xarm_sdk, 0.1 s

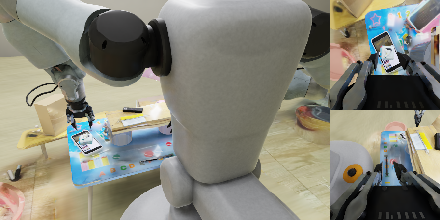R 279 -4 128, 0 76 -65, 100 -1 0, 29. L 472 291 76, 34 -5 -94, -16 -99 -1, 50. Camera -473 299 663, 81 -30 -49, -35 -94 0
right.set_servo_cartesian([279.1, -4.3, 128.3, -179.7, -49.5, 89.4])
right.set_gripper_position(267)
left.set_servo_cartesian([471.9, 291.3, 75.9, -179.6, -20.2, -9.1])
left.set_gripper_position(458)

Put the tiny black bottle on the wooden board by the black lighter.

right.set_servo_cartesian([279.0, -4.3, 128.1, -179.7, -49.5, 89.5])
right.set_gripper_position(278)
left.set_servo_cartesian([489.6, 285.0, 76.8, -179.8, -22.8, -14.1])
